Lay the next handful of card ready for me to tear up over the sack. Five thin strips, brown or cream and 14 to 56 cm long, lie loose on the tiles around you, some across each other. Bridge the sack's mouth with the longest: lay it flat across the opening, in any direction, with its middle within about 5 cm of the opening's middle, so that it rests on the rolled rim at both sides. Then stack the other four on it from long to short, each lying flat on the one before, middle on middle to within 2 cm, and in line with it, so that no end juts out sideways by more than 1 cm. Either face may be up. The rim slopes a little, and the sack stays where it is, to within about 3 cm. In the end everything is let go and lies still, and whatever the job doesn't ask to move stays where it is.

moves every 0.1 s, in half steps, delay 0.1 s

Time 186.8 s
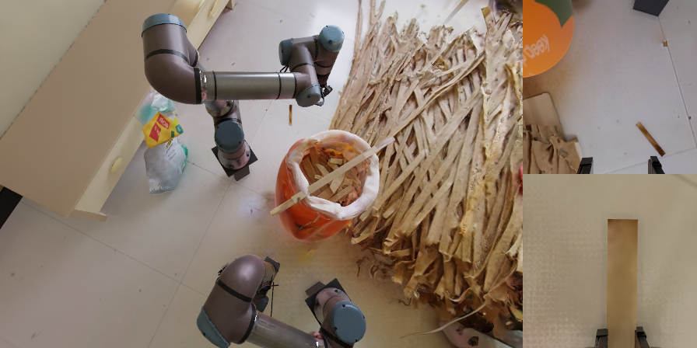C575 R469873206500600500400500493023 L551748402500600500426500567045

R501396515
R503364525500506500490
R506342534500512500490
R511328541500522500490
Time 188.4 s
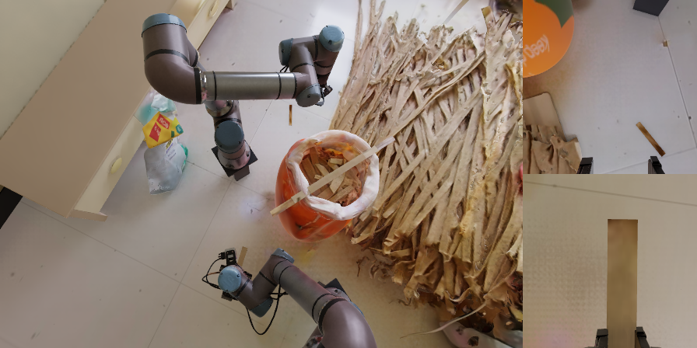C575 R474807223500600500405500532023 L551748402500600500426500567045

R521360539500534500490
R523356539500534500490
R527340542500538500490
R530328544500540500490
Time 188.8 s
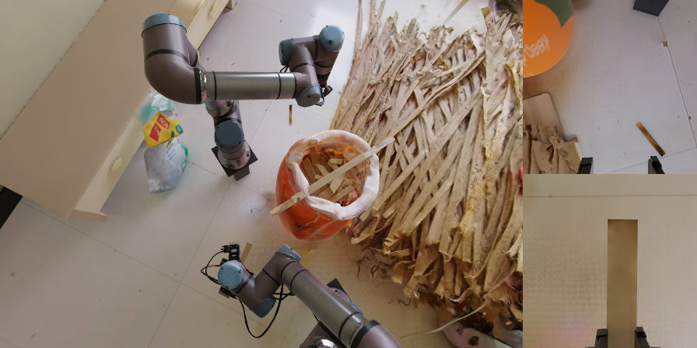C575 R476790228500600500411500545023 L551748402500600500426500567045

R524364535500532500490
R526360534500534500490
R528356534500534500490
R532340537500538500490
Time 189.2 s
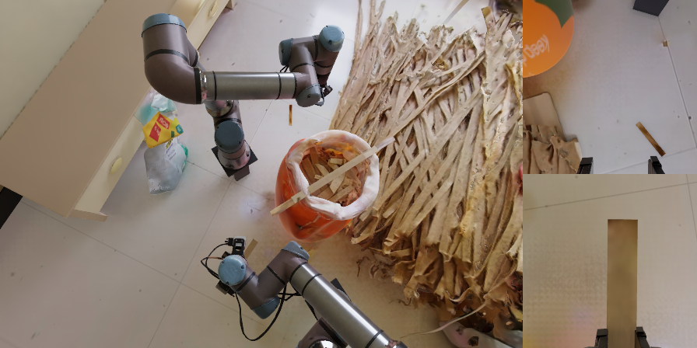C575 R479772233500600500418500558023 L551748402500600500426500567045

R535326539500540500490
R529364530500532500490
R531360530502534500490
R533356531502534500490
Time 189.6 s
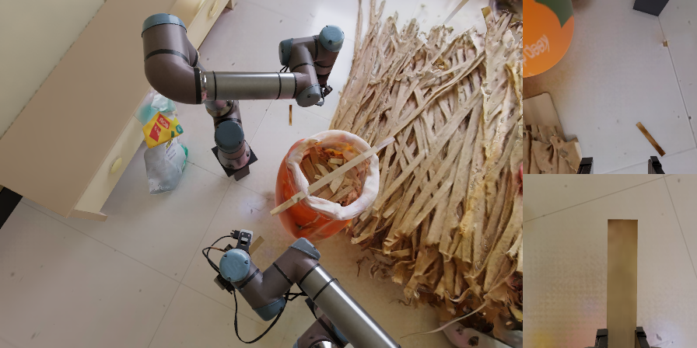C575 R483753238500600500428500569023 L551748402500600500426500567045

R536340533502538500490
R540326536500540500490
R534364527500532500490
R534360525500534500490
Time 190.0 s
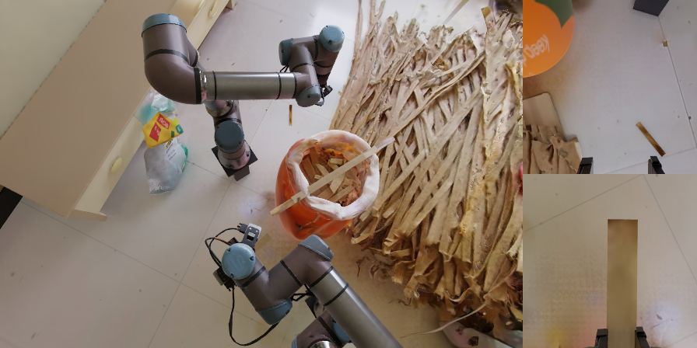C575 R486735242500600500439500579023 L551748402500600500426500567045

R536356525500534500490
R540340526500538500490
R543326529500540500490
R535364521500532500490
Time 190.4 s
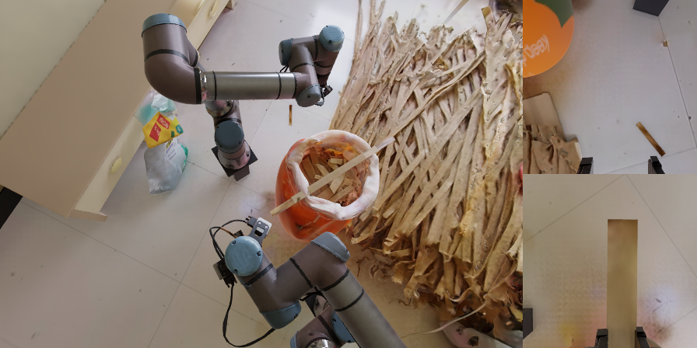C575 R491718245500600500451500587023 L551748402500600500426500567045

R533372519500530500490
R533380517500528500490
R524408513500522500490
R519436510500516500490
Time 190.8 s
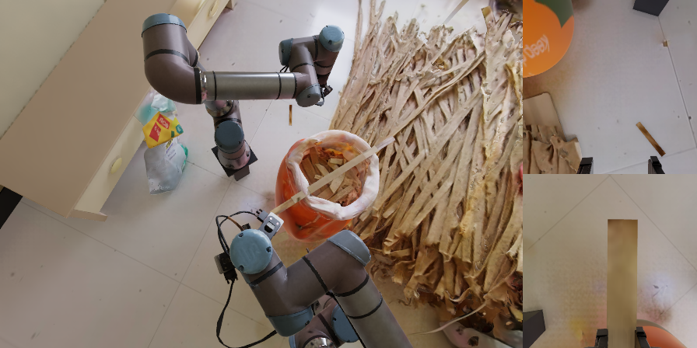C575 R495702248500600500463500593023 L551748402500600500426500567045

R511462506500510500490
R506482503
R504492501
R502496500
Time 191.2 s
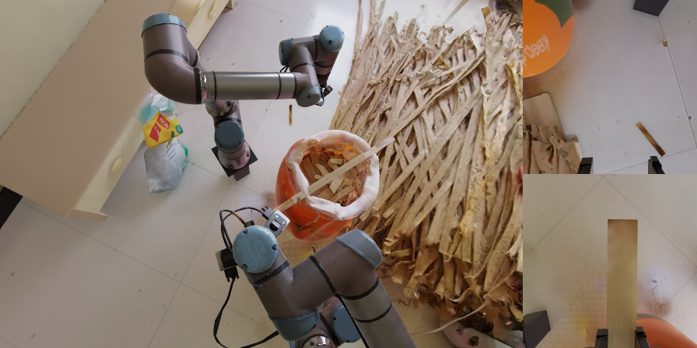C575 R496696249500600500468500595023 L551748402500600500426500567045

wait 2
R503502507
R511508529500498500490
R525516560498494502490
R544528600496490501490
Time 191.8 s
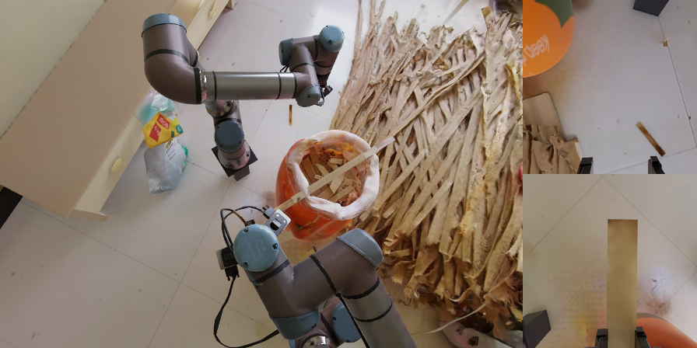C575 R497696250500600500468500595023 L551748402500600500426500567045

R567542637493488503490
R596554667491486502490
R627564689491484504490
R657574701491482506490
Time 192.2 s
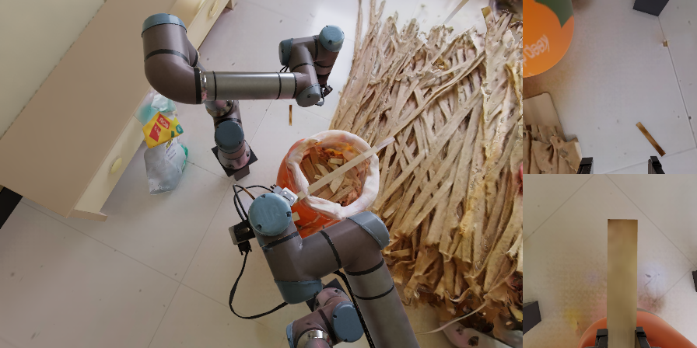C575 R504700265499600498463502593023 L551748402500600500426500567045

R631558655493486505490
R652564653495484507490
R671568647494484509490
R700574648496482511490
